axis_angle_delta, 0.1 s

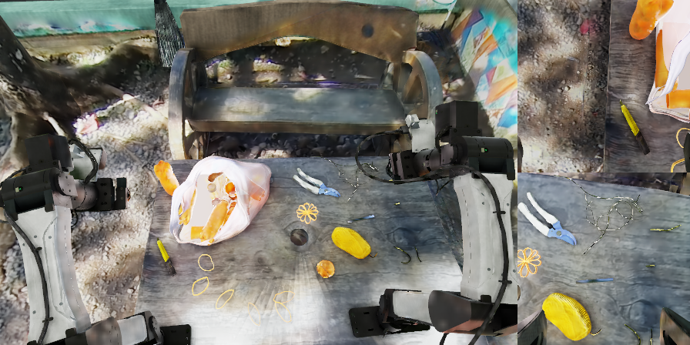R 280 -335 307, 49 4 -87, 7 -100 0, 69. L 276 357 299, 45 1 -89, 0 -100 -2, 98. Camera -98 24 929, 54 -3 -84, -9 -100 -2

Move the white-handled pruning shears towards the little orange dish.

right position: 2.8 3.2 -3.4; rotation: -0.13 0.41 0.90 9.3; gripper: 3.8
